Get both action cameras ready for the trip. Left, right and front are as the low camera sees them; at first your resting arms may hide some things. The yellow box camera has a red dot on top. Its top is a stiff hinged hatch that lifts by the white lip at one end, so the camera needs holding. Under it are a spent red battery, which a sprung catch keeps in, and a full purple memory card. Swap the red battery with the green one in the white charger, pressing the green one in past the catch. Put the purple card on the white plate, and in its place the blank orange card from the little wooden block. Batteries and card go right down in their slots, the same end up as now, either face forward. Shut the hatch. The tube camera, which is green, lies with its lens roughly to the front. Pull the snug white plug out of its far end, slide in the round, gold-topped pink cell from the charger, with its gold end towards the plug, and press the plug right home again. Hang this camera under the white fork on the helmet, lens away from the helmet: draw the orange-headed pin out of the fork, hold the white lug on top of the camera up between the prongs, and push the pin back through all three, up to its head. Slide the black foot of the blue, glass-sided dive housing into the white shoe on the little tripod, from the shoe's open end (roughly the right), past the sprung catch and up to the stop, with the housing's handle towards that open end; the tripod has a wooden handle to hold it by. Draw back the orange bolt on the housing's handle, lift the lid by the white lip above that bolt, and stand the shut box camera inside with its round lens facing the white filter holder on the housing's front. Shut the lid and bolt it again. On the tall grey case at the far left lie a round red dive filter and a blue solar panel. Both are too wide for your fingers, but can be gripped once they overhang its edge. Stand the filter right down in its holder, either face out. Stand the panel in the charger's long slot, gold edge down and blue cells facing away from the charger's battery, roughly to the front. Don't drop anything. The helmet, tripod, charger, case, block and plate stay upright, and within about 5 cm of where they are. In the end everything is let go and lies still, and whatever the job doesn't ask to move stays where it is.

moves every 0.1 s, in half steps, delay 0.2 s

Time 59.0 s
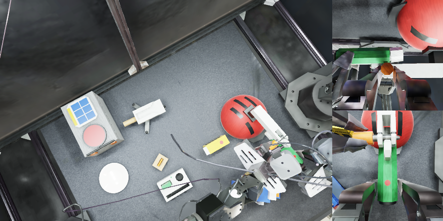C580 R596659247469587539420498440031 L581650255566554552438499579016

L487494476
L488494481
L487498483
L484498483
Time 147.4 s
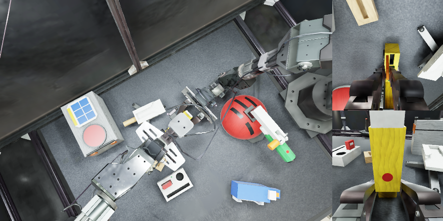C580 R513679270426516435566499425029 L506666262524594524431499572004

L508498521
L508498521504504498497
L508498521
L507494519
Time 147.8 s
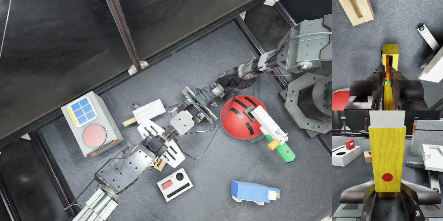C580 R513679270426516435566499425029 L507668263524594524433498574004

L508488514
L505486510
L505488510
L505486510
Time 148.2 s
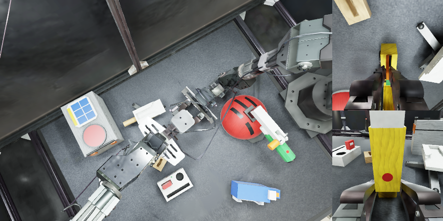C580 R513679270426516435566499425029 L507670264524594524433498574004

L505488510
L505488508
L504490505
L501494503
L501496503
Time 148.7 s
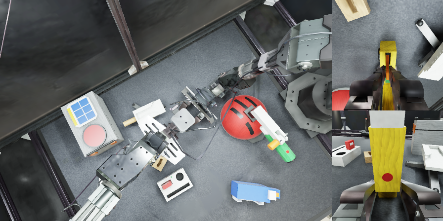C580 R513679270426516435566499425029 L507669265524594524433498574004

L502496501
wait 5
L500504500497502501497
L500510500
L498516499496502502497
L497520498
L497522498
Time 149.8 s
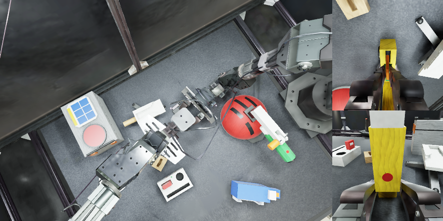C580 R513679270426516435566499425029 L508668266525594524434498575004

L498524496
L494526494499500502497
L494530491
L490532489497500501497
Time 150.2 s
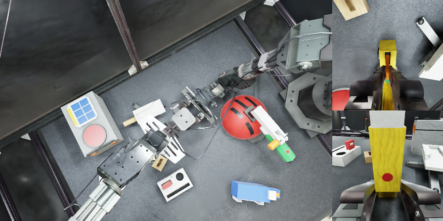C580 R513679270426516435566499425029 L508670266525594524434498575004

L493532493
L498530496497500501497
L500500500500500500497
L500500500
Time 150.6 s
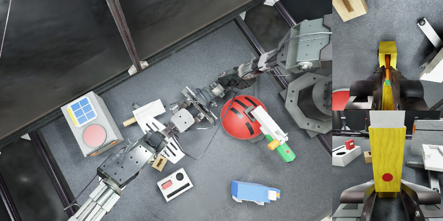C580 R513679271426516435566499425029 L508671266527593525434498575004

L499502497
hold
hold
L500490493
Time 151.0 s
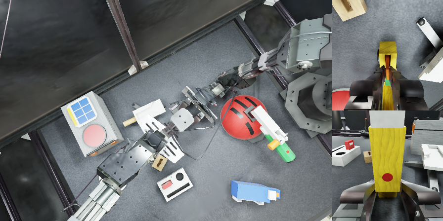C580 R513679271426516435566499425029 L508671266527593525434499575004

L499478490
L500478493
L500484496
L504492498
L504494498
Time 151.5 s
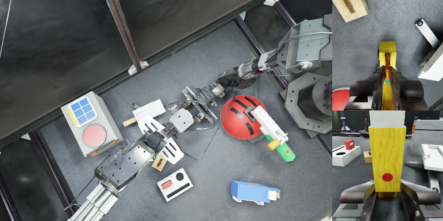C580 R513679271426516435566499425029 L507669266526593525434499575004

L502496497
L502496497
L504496498
hold
hold
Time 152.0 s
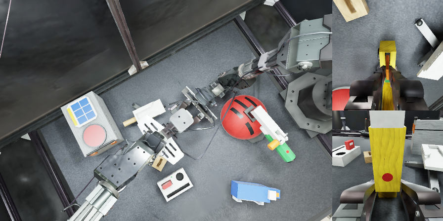C580 R513679271426516435566499425029 L507669266526593525434499575004

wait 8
L496506502497498501497
L493510503
L491514506496496502497
L490516508
L493522507
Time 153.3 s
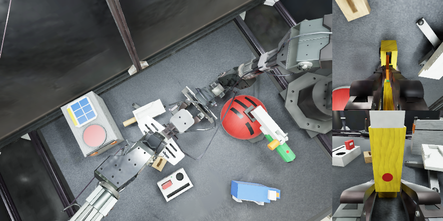C580 R513679271426516435566499425029 L508668265526593525434499575004

L493526507497498505497
L493524507
L496522502
L497524498
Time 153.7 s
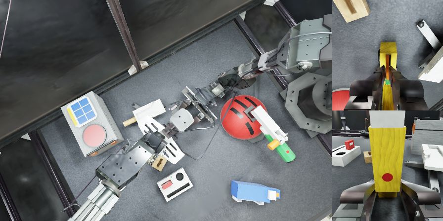C580 R513679271426516435566499425029 L507670266525594524433499574004

L496528495
L495532492499502502497
L494536487
L497528493499502502497
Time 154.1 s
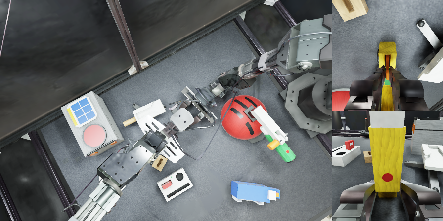C580 R513679271426516435566499425029 L508671266526593525433498574004

L501522498500502500497
L499520497
L498520496
L498518496
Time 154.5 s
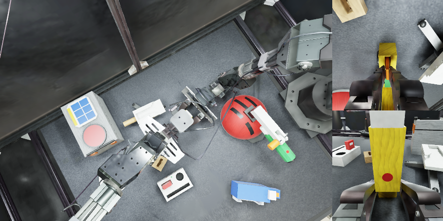C580 R513679271426516435566499425029 L508672266527593527433498574004

L498518496
L498518496
L498518496
L498514496
L499510497
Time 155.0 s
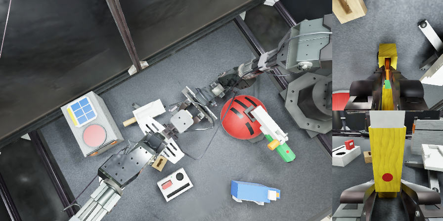C580 R513679271426516435566499425029 L508673266527593527433498575004

L497506498
L499504497
L499502497
L498504496
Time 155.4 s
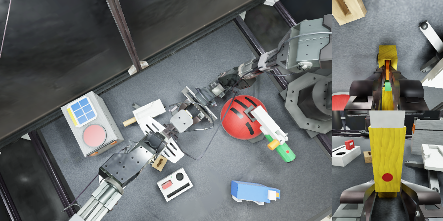C580 R513679271426516435566499425029 L508674266527593526433498575004

L499502497
L499502497
L499502497
hold
L499504497
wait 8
L502496504500500500515
L506492506501500498515
L506448506504500498511
L506404509505500496500
L527368526512500488500
L545348546521500480500
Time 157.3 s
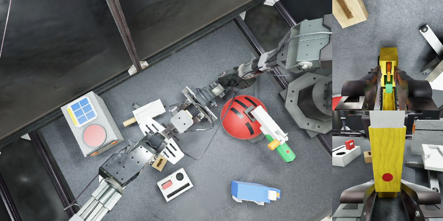C580 R513679271426516435566499425029 L507673265525594524434499575017

L557376556522500479500
L563402562520500479500
L560426560516498482500
L563454562514498485482
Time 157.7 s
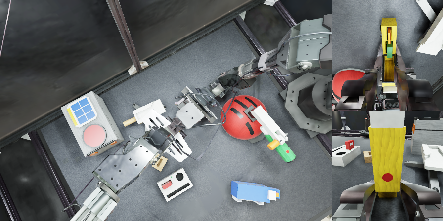C580 R513679271426516435566499425029 L514656270531590530434498575018

L564470567514498485482
L564478565513500487494
L539502543511500490500
L514530520507498493500
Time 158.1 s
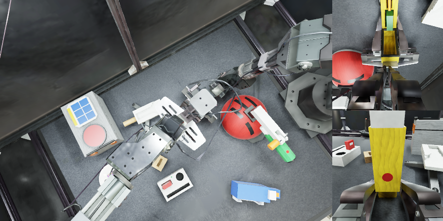C580 R513679271426516435566499425029 L522653278536587533434498575000

L503520511506498494500
L478490498506498494500
L454466486508498495500
L445454478510496492500
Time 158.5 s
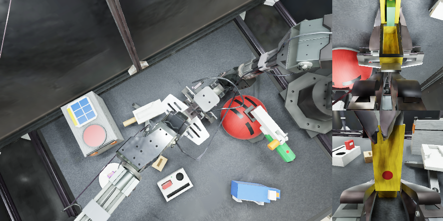C580 R513679271426516435566499425029 L526659281538585535434499575000

L442454476511496490500
L442468476510496492500
L442476476510496492500
L446492477509496494500
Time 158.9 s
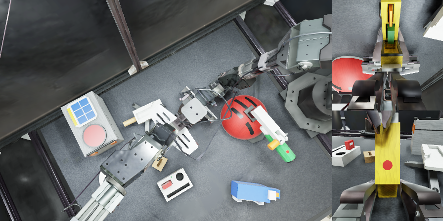C580 R513679271426516435566499425029 L518658274539585536434499575000

L448500478507496493500
L454512484507496493500
L461514488507496493500
L470512496509496494500
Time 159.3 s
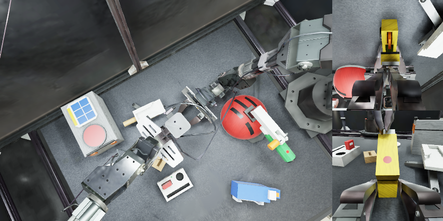C580 R513679271426516435566499425029 L510661267541584537434499575000

L480506502508496495500
L487506506505496496500
L490504505505498496500
L491504506505498496500
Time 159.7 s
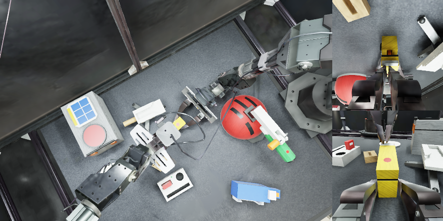C580 R513679271426516435566499425029 L506666263542583538434498575000

L490504508
L492506509
L492508509
L491508506
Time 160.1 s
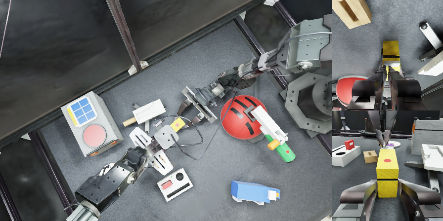C580 R513679271426516435566499425029 L505668262543582538435499576000

L493508507
L493506507
L491506506
L493504507
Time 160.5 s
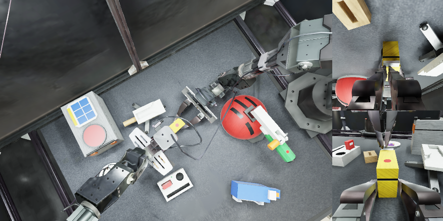C580 R513679271426516435566499425029 L505669262544581540434498575000

L493504507
L492504509
L491504506
L492506505
L491504506
L493504507
L491504506
L491506506
L491506506
L491506506
R500502500500500500517 L495502509
R500502500500500500517 L497496512502500501500
R518466516500500500514 L490460508503498499500
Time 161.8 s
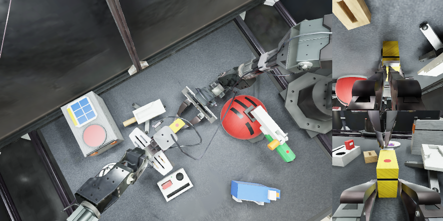C580 R513679271426516435566499425029 L505669262544581540434498575000

R539430533 L485426502504498498500
R526408534505502503500 L470416510504500500500
R505406526509504505500 L459422522502500504500
R495420511509502505500 L456436530501498505500
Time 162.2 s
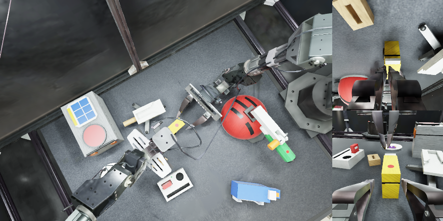C580 R516672273427516434567500426045 L504665260543582538435499576000

R476434509517502515500 L444444531500500507500
R458446507529502522500 L431448533498502511500
R462464505524502519500 L445454532500500507500
R457468505524502519500 L442456533499500509540
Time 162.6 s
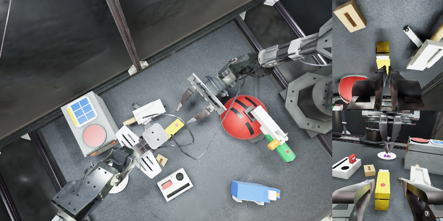C580 R515660276425518437565509425045 L495659260538587533437498578000

R454472510526504523500 L435456530498502511540
R462472509521504520500 L446460530500502507534
R459484510522504518500 L438466533497500510514
R453490511528504519500 L432466531494502513500
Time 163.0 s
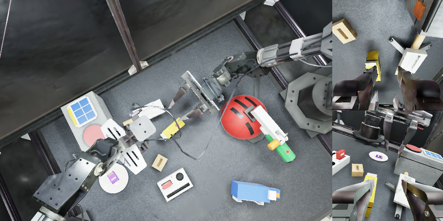C580 R509657277422519440563528427045 L485656262532591527439498579035

R463494510519504514500 L447472526497502510500
R462496509520504512500 L440472529498500511500
R455490512526506518500 L430468530496502514500
R463490508519504514500 L444472527498502511500
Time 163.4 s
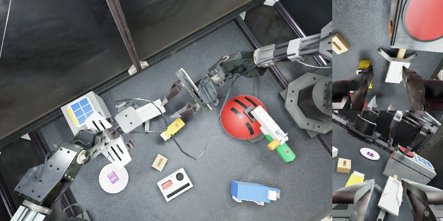C580 R503656279419519444558545432045 L475653264525595520441498581044

R460490508519504514500 L437470530498500511500
R452486513525504520500 L430468530495502511500
R462490509519504514500 L444472527497500510500
R460488508520504517500 L436470529497500512500
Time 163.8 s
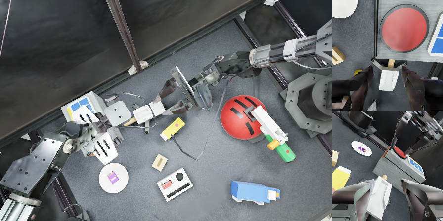C580 R498655281417519448552558438045 L466651265519597515443498582044

R453486511525506520500 L428466529496504514500
R463488508518504516500 L443472524498502511500
R460486508519504514500 L435472526498500511500
R453484511525504520500 L428468526496502514500
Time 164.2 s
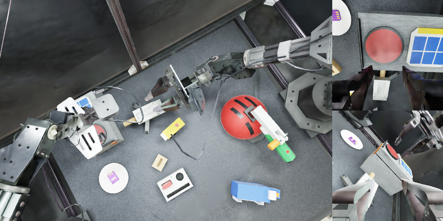C580 R490653284413517453542575449045 L454648267510599508446499584044

R461488507518504516500 L443472524498502511500
R458486507520504517500 L436472524498500511500
R451482512525506520500 L429474525496502514500
R444480515530506523500 L422478528495502516500
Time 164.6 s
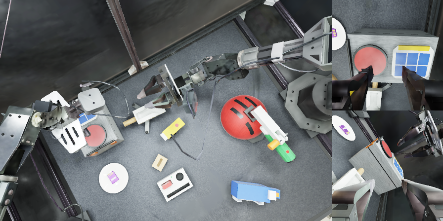C580 R484652286411515457534585460045 L444646269503600502448500586044

R442480514532506524500 L420486528495502516500
R441478513531506526500 L437506523497502512500
R440480515531506526500 L450520516497500510500
R441492509529504525500 L475528515501502505500
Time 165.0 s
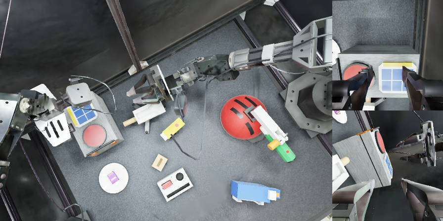C580 R476650289408511462520596479045 L433646271494600495451501587044

R445498509524504522500 L489526514
R455500505518504516500 L498520511
R468500502510502511500 L498516508
R478502501503502507500 L493512507
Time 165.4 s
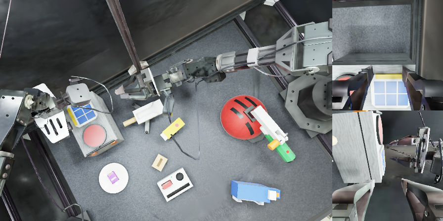C580 R468651291406506465508600496045 L430651272490599493452501588044

R486506501 L495508509
R486502501 L493506507
R486500501 L493504507
R486498501 L493504507
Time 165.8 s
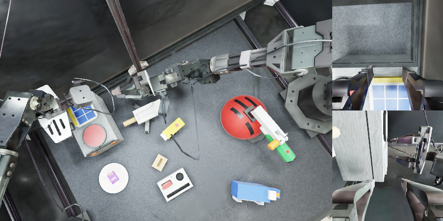C580 R464654292406505467504600501045 L430655272490599493452501588044

R487500502 L493504507503496499500
R489496503 L492500509
R491490499 L491498506
R493484503 L493498507
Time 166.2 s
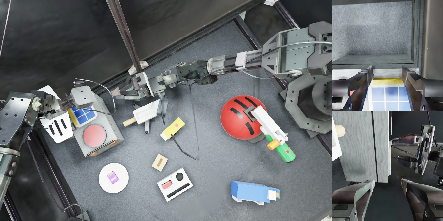C580 R463657292406505466504600501045 L430656272490599493452501588044

R493484503 L493498507
R493484500 L493498507
R493484500 L493498507
R496488500 L493498507
R497492501 L493498507
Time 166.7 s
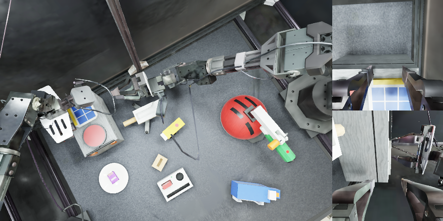C580 R462656292406504466504600501045 L430656272490599493452501588044

R498494499 L493498507
R499496497 L493498507
L493498507
L493498507
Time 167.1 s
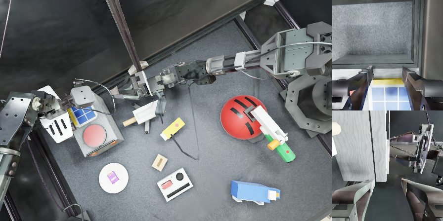C580 R462656292406503467503600500045 L430656272490599493452501588044

L493498507
L493498507
L487492513505494499500
L481486519508492498500
L484486518508494498500
L487486513507494500500
L492488514507496500500
L492488514507496500500
L491488511507496500500
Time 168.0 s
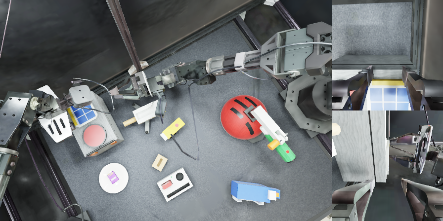C580 R462655292406503467503600500045 L429656273491599494451501587044

L491488511505496499500
L491488511504496500500
L492488509
L495488509
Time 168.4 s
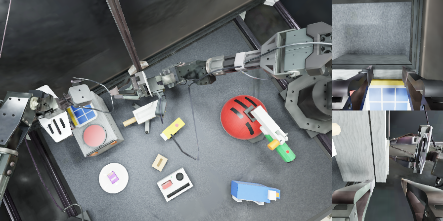C580 R462655292406503467503600500045 L429656273491599494451501587044

L499492506
L498494503
L501494503
L500496500
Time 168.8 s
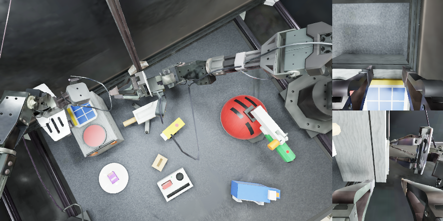C580 R462655292406503467503600500045 L428656274491599495450500586044

L499494502
hold
hold
hold
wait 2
